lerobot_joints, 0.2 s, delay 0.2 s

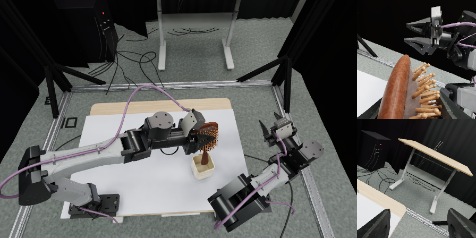R joints -62 45 14 33 -79 -21, 230 -392 253, 96 29 1, 27 -88 40, 55. L joints -69 84 66 3 10 -11, 150 -142 319, 20 -95 -26, -94 -26 23, 40. Camera -141 -41 887, 53 -1 -85, -5 -100 -1
{"right_j1.pos": -62.4, "right_j2.pos": 45.2, "right_j3.pos": 14.0, "right_j4.pos": 33.3, "right_j5.pos": -79.3, "right_j6.pos": -21.1, "right_grip.pos": 61, "left_j1.pos": -68.6, "left_j2.pos": 84.0, "left_j3.pos": 65.9, "left_j4.pos": 3.0, "left_j5.pos": 9.6, "left_j6.pos": -10.9, "left_grip.pos": 45}

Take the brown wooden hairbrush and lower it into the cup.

{"right_j1.pos": -62.4, "right_j2.pos": 45.2, "right_j3.pos": 14.0, "right_j4.pos": 33.3, "right_j5.pos": -79.3, "right_j6.pos": -21.1, "right_grip.pos": 62, "left_j1.pos": -63.0, "left_j2.pos": 90.6, "left_j3.pos": 50.4, "left_j4.pos": 27.0, "left_j5.pos": 18.0, "left_j6.pos": -20.0, "left_grip.pos": 0}
